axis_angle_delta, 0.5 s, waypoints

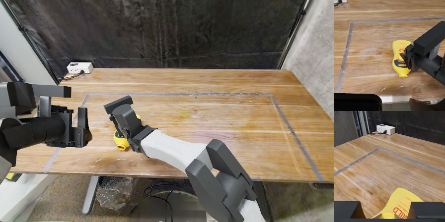R 478 224 86, 76 53 -37, 57 -82 1, 18. L 317 297 225, 72 -7 -69, -9 -100 1, 74. Camera 39 23 635, 69 2 -73, 2 -100 -1

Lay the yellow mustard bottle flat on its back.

right position: 0.7 -0.5 -0.8; rotation: 0.87 -0.22 0.44 0.4; gripper: 0.4
left position: 0.0 0.1 0.0; rotation: 0.79 -0.22 0.58 0.3
